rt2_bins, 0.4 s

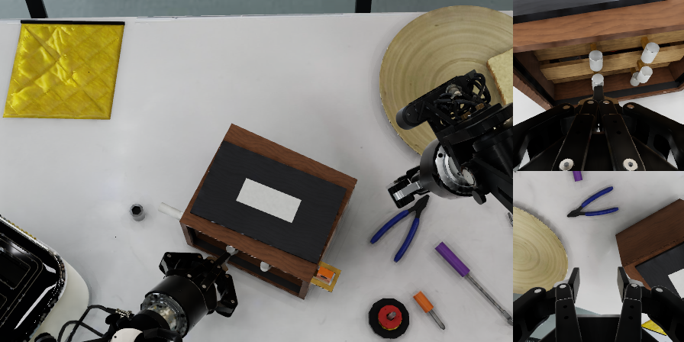R 423 -215 216, 23 13 -96, -49 87 0, 47. L 356 47 56, 59 -45 -67, -61 -79 0, 0. Camera 101 5 1175, 33 -1 -94, -3 -100 0

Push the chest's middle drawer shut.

0 128 128 128 128 128 128 116 135 124 128 128 128 128 255
